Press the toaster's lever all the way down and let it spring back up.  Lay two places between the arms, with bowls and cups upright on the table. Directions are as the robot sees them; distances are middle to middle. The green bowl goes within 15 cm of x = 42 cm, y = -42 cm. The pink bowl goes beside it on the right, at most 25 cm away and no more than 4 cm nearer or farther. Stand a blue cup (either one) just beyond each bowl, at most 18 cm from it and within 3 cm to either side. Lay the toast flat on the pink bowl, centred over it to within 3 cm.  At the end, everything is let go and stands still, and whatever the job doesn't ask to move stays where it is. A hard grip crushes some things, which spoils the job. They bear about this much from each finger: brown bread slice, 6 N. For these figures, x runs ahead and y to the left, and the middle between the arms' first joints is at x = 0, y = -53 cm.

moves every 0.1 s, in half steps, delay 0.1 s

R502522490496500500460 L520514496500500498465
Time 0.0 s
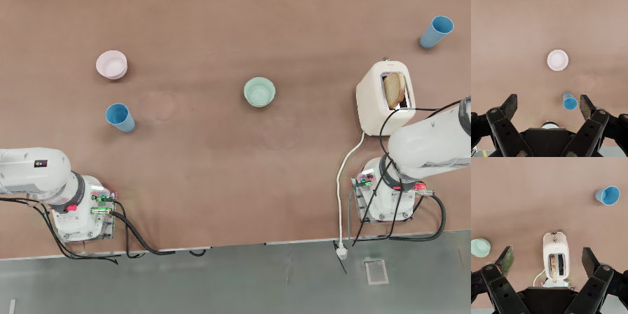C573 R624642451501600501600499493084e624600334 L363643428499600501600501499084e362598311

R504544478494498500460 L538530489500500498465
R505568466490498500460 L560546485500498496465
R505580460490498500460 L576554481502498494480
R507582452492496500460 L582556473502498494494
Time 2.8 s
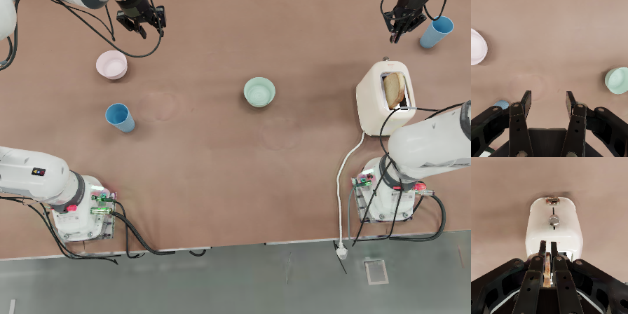C573 R627715415500594466600500499005e625599330 L436700409514599502599486502049e370598309

R516532488 L582554479498498492500
R516530490498496500500 L582554481498496492500
R516526492 L582554481500496492500
R516524492498496500494 L582556481500496492500
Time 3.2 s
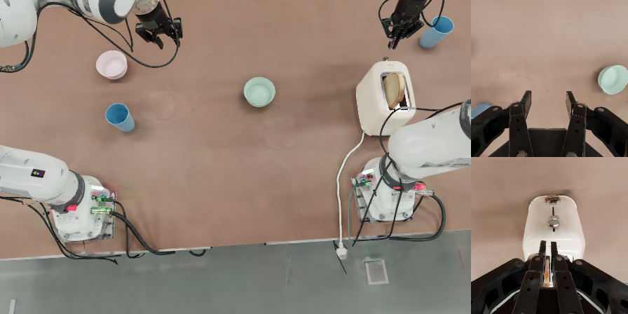C573 R627719413500593464600500500005e625599331 L448709406517599501599483503049e373600314

R514522494498496500514 L580556481500496492500
R514522494 L578556481500498494500
R514524494500496500505 L576556483500498494500
R514518496500496500493 L576556485
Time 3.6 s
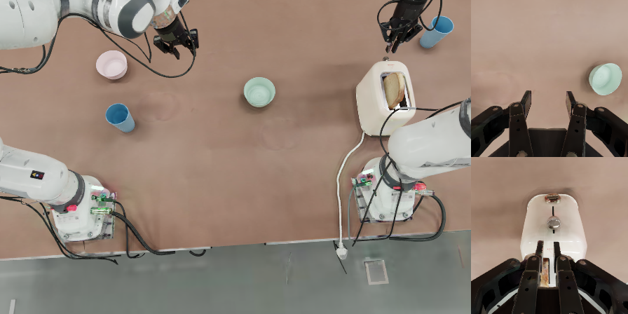C573 R627722411500593462600500500019e625599332 L460717402521598501598479504049e376602320

R514512498500496500486 L576556489502498496500
R514506502 L578556491
R514502504 L582554491502498496500
R514502504 L582554493
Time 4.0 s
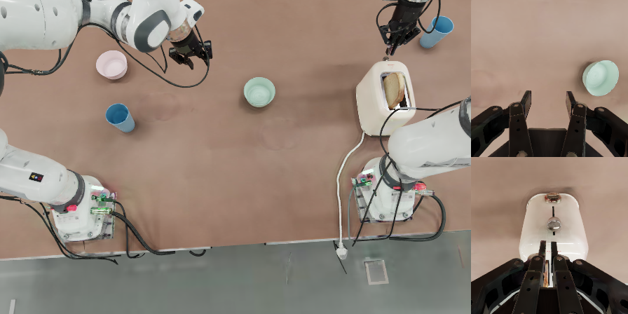C573 R628723411500592462600501501005e625599333 L470726399523597501597477505049e380605326

R514502504 L584554492502498496500
R514502504 L584554494502498496500
R510502502 L584556494502500494500
R504502500 L582556495
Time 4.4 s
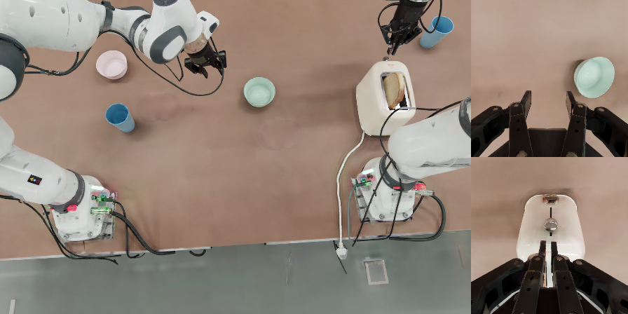C573 R629723411500593462600501502005e625599333 L482734395525597501597475506049e385610333

L578556497502498496500
L558540503
L554534505
L546528507504500498500
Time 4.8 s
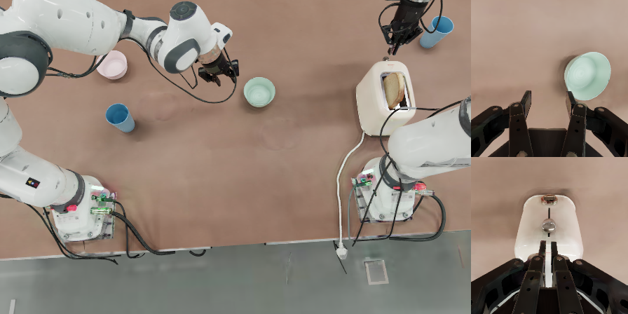C573 R630723411500593462600500502005e625599333 L491742393527596500596473507049e391615338

L544524507
L540522505
L536520505
L530518505
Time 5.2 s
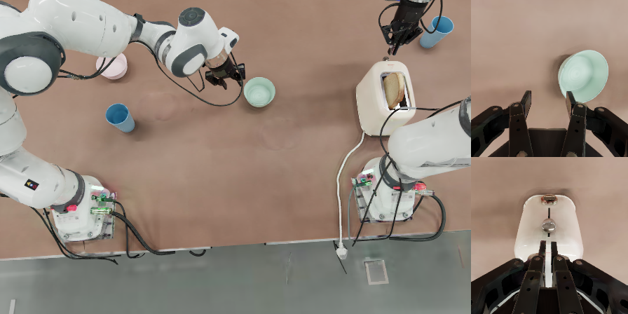C573 R630723411500593462600500502005e625599333 L496746392528596500596472507049e394618341

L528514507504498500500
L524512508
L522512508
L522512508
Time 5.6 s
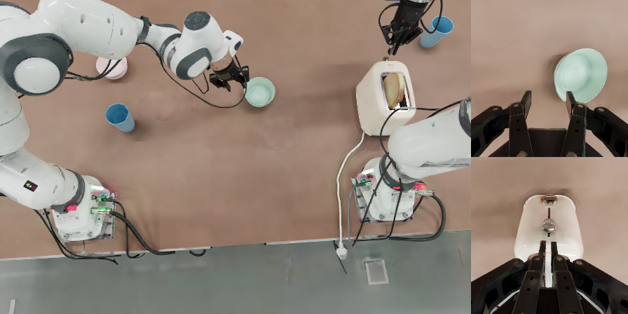C573 R630723411500593462600500502005e625599333 L499748392529596500596472507049e397620342

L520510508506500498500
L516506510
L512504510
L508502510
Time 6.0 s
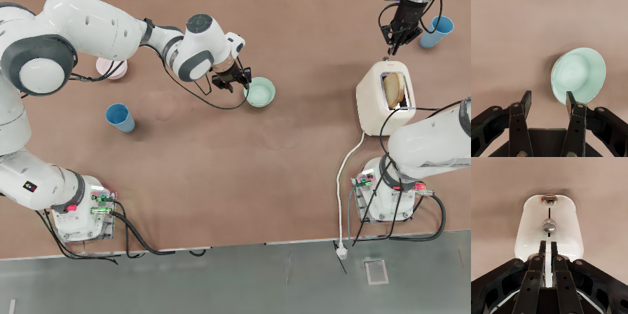C573 R629723411500593462600500502005e625599333 L500749391530596500595470507049e398621342

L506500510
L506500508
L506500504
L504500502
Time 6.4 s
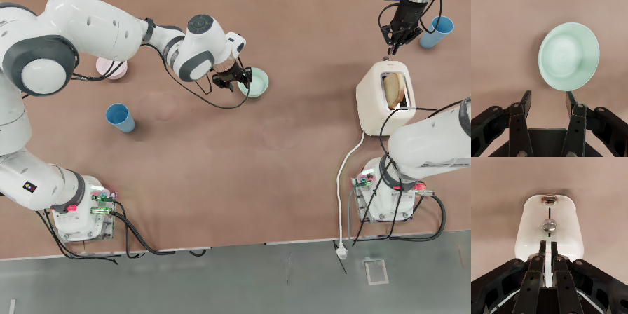C573 R629723411500593462600500502005e625599333 L501749392529596502595471506049e398621342

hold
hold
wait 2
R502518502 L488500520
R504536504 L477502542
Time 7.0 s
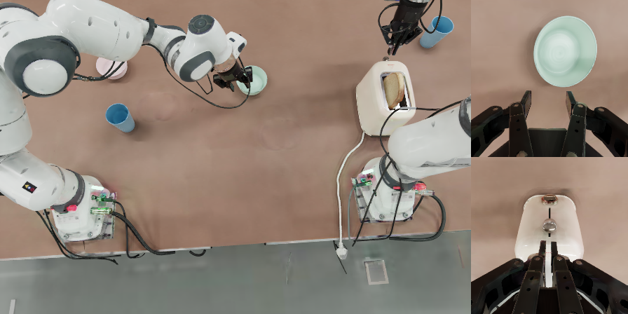C573 R629724411500593462600500502005e625599334 L501749393529596503595471507049e398622343

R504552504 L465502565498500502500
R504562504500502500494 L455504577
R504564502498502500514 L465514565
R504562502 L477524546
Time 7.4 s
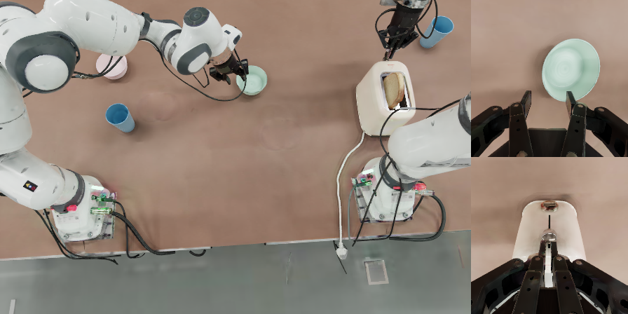C573 R629731411501593463600500502000e625600337 L496750404529596504595471508049e397623345

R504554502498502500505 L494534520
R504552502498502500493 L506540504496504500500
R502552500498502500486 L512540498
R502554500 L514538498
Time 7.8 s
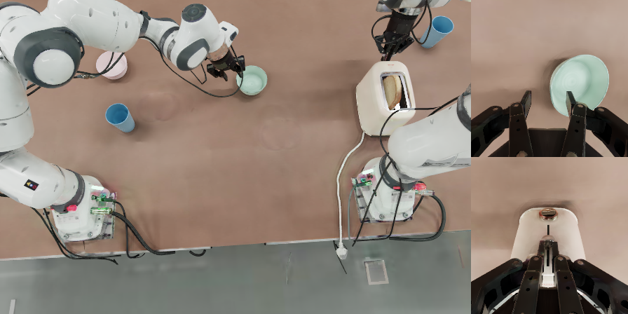C573 R630737412501593463600500502005e625602341 L495755406529596503595471509049e398627349

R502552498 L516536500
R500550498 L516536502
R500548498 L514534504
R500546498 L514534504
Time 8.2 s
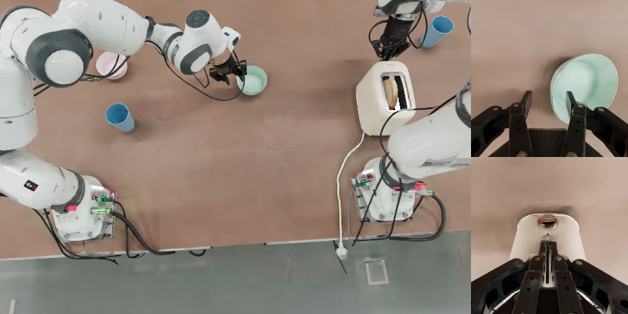C573 R630743412501593463600500503005e625603344 L497761406529596502595471508049e400631351

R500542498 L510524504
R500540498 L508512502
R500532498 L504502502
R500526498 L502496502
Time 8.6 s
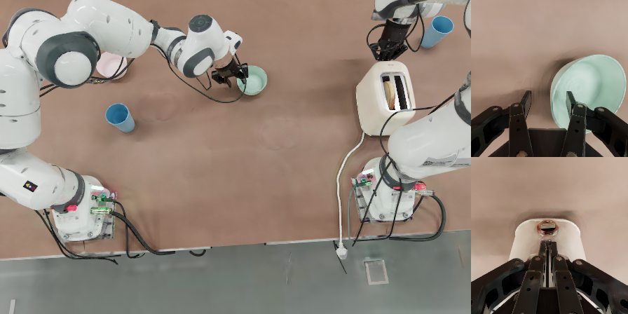C573 R630746412501593463600500503005e625604347 L498764406529596502595471508049e401633352

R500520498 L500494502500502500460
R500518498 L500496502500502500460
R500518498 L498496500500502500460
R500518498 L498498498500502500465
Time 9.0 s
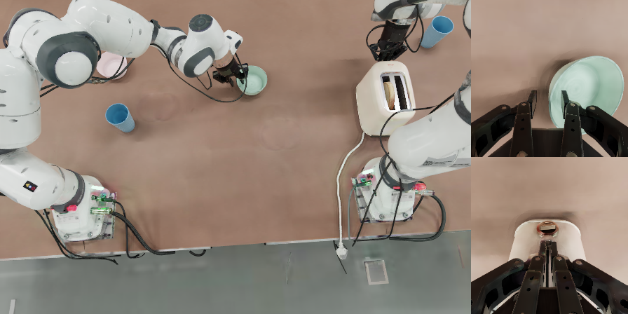C573 R630747412501593463600500503005e625604347 L499764407529596502595471508020e402634352

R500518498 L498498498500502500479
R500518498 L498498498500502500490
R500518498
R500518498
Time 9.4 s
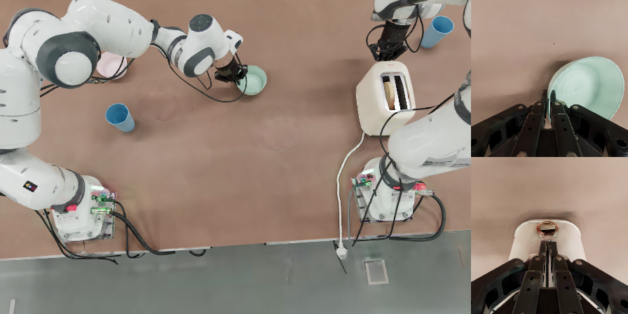C573 R630747412501593463600500503005e625604347 L499764407529596502595471507003e402633352

R500518498 L498480498
R500518498 L498464498
R500518498 L498454498
R500518498 L496448496
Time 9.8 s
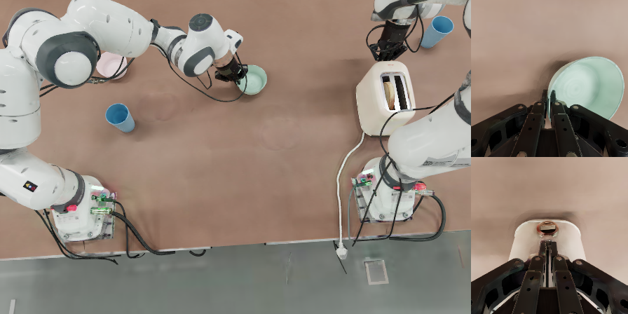C573 R630747412501593463600500503005e625604347 L499762407529596503595470507003e401633351

R500518498 L494450492
R500518498 L494458490
R500518498 L492464488
R500518498 L492468486
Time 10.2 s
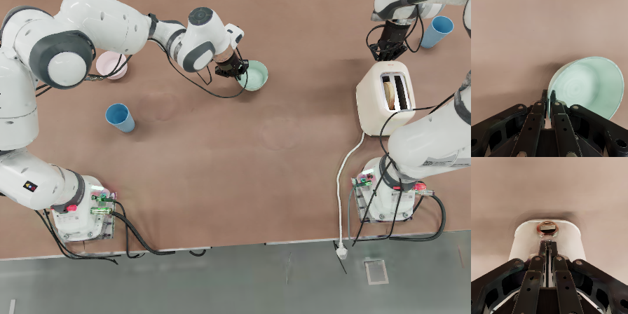C573 R630747412501593463600500503005e625604347 L499757408529596504595471506003e400630350

R500518498 L492470484494498500497
R500518498 L492470484494498500497
R500518498 L492472484494498500497
R500518498 L490478486494498500497
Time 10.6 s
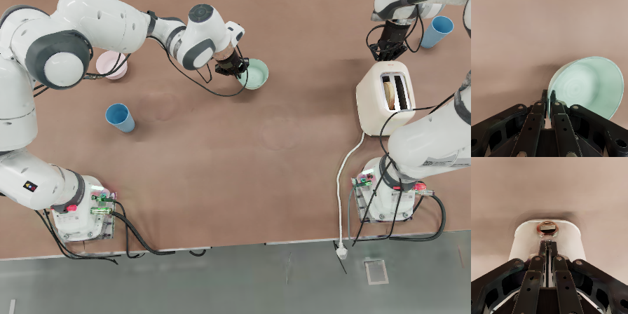C573 R630747412501593463600500503005e625604347 L500754408529596504596471505003e400629349

R500518498 L490482486494496500497
R500518498 L490486486494496500497
R500518498 L490488486494496500497
R500518498 L492488486494496500497
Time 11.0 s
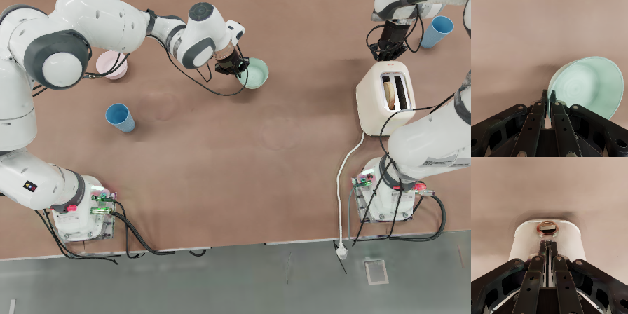C573 R630747412501593463600500503005e625604347 L499753408528596504596472505003e399628349

R500518498 L492488486494496498497
R500518498 L494490490
R500518498 L494494492
R500518498 L496498496
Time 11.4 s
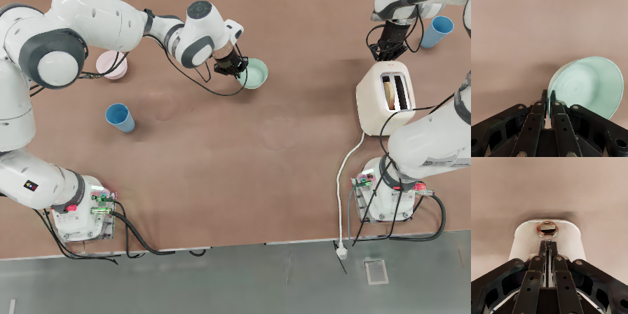C573 R630747412501593463600500503005e625604347 L498752407529596502595471508003e398627348

R500518498
R500518498
R500518498 L504502502
R500518498 L504502502
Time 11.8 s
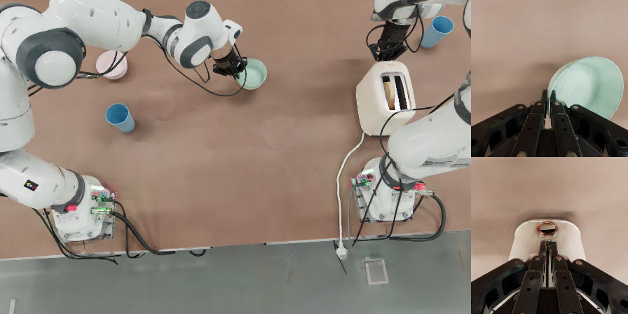C573 R630747412501593463600500503005e625604347 L498752406529596502595471508003e398626348

R500518498 L504502504
R500518498 L504502504
R500518498 L504502504
R500518498 L504502504
R500518498 L504502504
R500518498 L504502504
R500518498 L504502504
R500518498 L504502504
R500518498 L504502504
R500518498 L504502504
R500518498 L504502502
R500518498 L502502502
R500518498 L502504502
R500518498 L502504500
R500502498 L480504496
R500484498 L458502493
R500466500 L432500487
R500448500 L412496482
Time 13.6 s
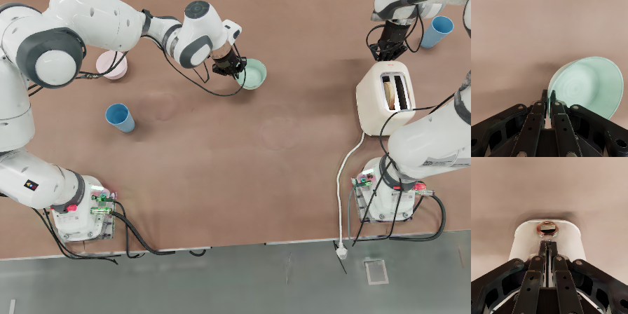C573 R630746412501593463600500503005e625604346 L496753407529596501595471508003e396626348

R500432500 L398488474
R500424500 L391480466
R500424498 L389476462
R500426496 L389476460
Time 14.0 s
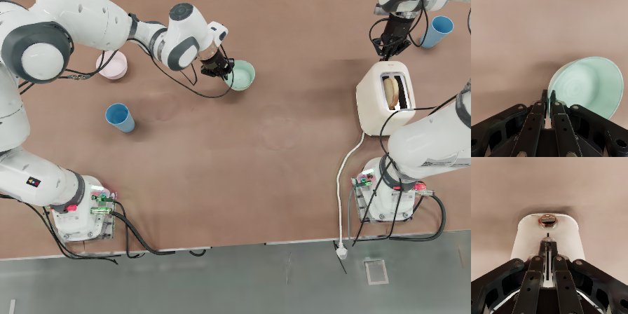C573 R630737413501593463600500503005e625602342 L484754406530595501595470508003e391622348

R506426502 L389478460
R510426510498504502494 L391480462
R532438523502502502540 L391482462
R555452533504502504540 L391482462
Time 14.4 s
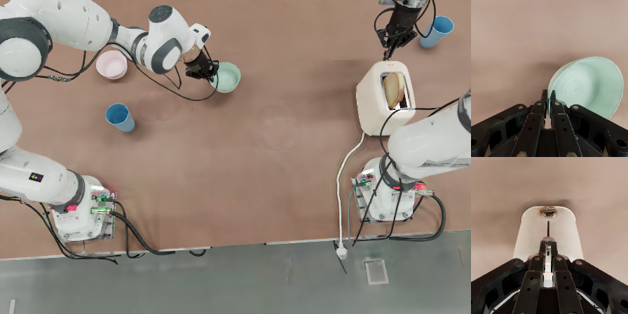C573 R630728415501594465600500502000e625601338 L470753403530595500595470508003e384617345

R575470537504502506540 L395488464
R585484536506500506536 L399494464
R589496538506500506524 L423512469
R587506544506498506512 L446530475
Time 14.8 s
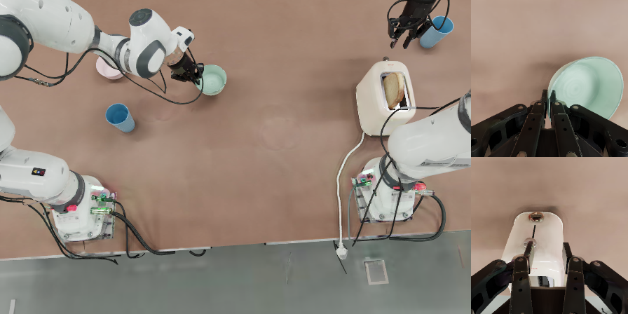C573 R640725420499595470600502501048e627601338 L458754400530595500595470508003e378613343

R587512550508498506500 L470534479
R585516554508498508500 L484534482
R585516556508498508500 L490534488
R583516556508500508500 L492534492
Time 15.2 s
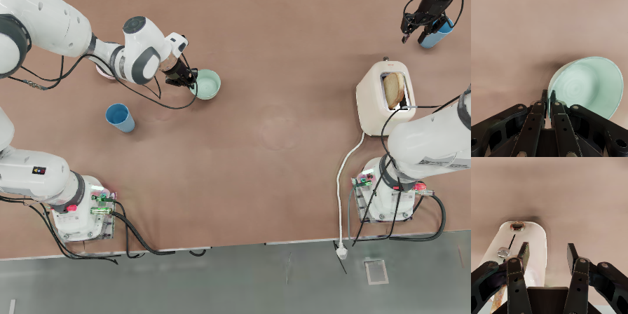C573 R653726426498597474600503503049e630602341 L455759399530595501595470509003e378614344

R581514559510500510500 L494532492
R577514559510502512500 L496530494
R577514559510502512500 L498520494504504502497
R577514559510502512500 L498512496504504502497
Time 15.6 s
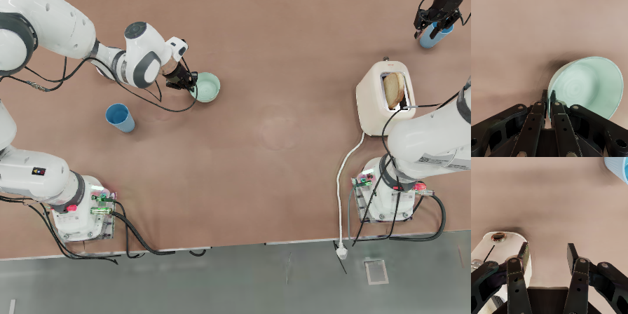C573 R665728432497598479600504504049e633604346 L454763398530595501595470509003e378616347

R577514561512502514500 L498504498504504502497
R577516561512502514500 L498502500504504502497
R577516561512500512500 L498500500504504504540
R579516561512500512500 L498500498504502504540
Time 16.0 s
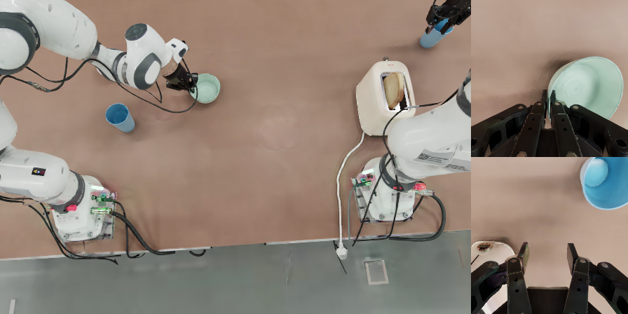C573 R677730438494599484600507505049e637608352 L454764398530595501595470508003e379617347

R573514561512500512500 L498498498502500502540
R569514559510502512500 L498498498502498502531
R563512553510502512500 L490474496500498500519
R559512551510502510500 L480450496500498500507
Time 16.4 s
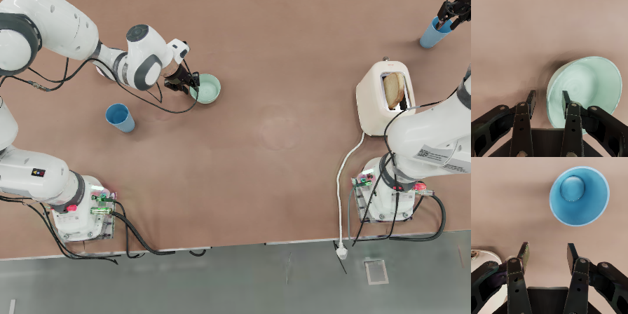C573 R688731444491599489599509506049e641612357 L455764398529596502595471506044e379616346

R553512545508500510500 L466426497
R549510545508500510500 L452410495498500502500
R543508541508500510500 L428414495498504504505
R539508537508500510500 L412424498498508504505
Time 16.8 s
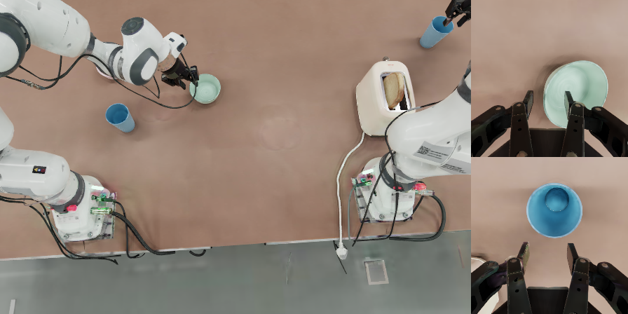C573 R695733449490599493599510506049e644615361 L452755401530595503595470506044e375612342

R535506533506500512500 L400446502496512502505
R533506531506500512500 L398468506496514502500
R531504531506500512500 L398484510496514500500
R527504530506500512500 L404492512496514500500
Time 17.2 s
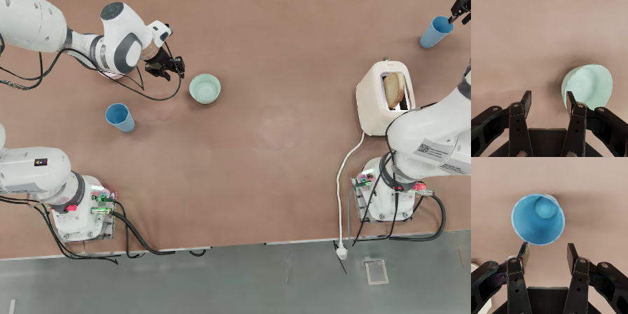C573 R701734452490599496599511507049e647618363 L438749405528596502596472500049e369607336

R520504526504500512500 L410494512496514498500
R516502526504500512500 L412492514496516498500
R514502524504500512500 L416490514496516498500
R514502524504500512500 L416486516496516496500
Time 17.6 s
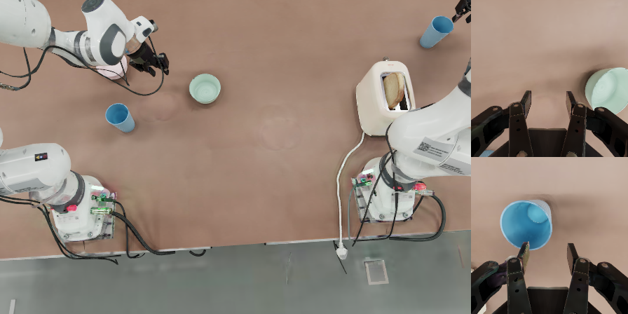C573 R705734454489599497599511507049e649620365 L423750409528596500596473493049e364607336

R508502520504500512500 L418484519496516496500
R502500516502500512500 L418484523496516496500
R498500514502500512500 L418484525496516496500
R494498512502500512500 L418486525496516496500
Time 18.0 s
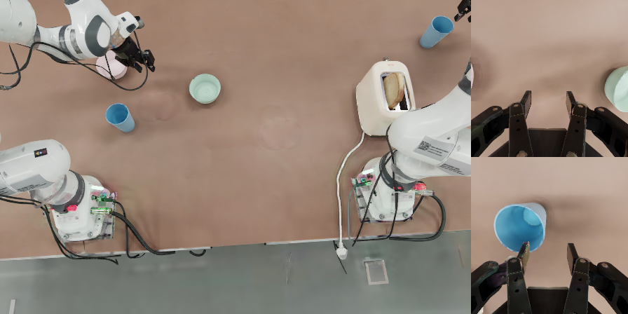C573 R707735455489599498599511507049e650622366 L410750414527596497595473486049e360607336

R494498512502500510500 L418488525496516496500
R494498510502500510500 L418490527496516496500
R496500510502500508500 L418494527496518496500
R500500506 L419496529498518496500
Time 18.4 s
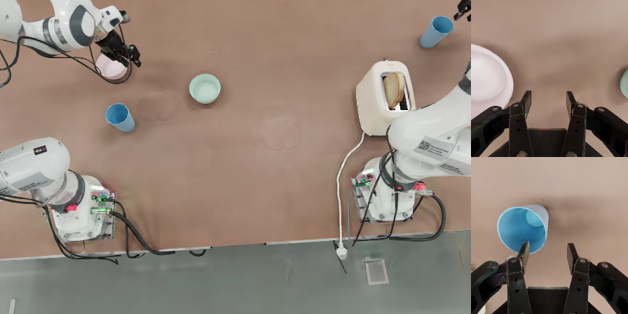C573 R706734456486599499599514507049e651622366 L397749418527596495594473480049e356607337

R500502504 L421500531496518496500
L421504531496520496500
L423506533496520494500
L423506535496520494500
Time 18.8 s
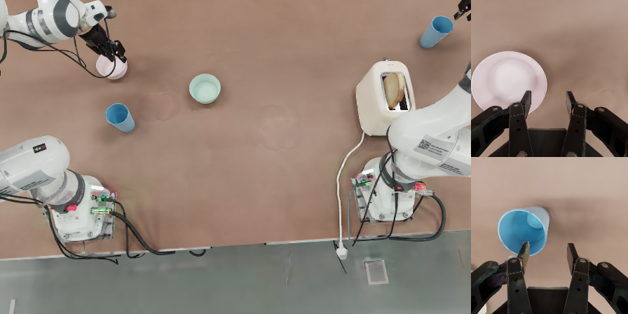C573 R706735457484599499598516507049e652623367 L383748423525597493593474473049e352609338

L423506535496518494500
L425506535496518494500
L448504525496514492500
L456504523496514492500
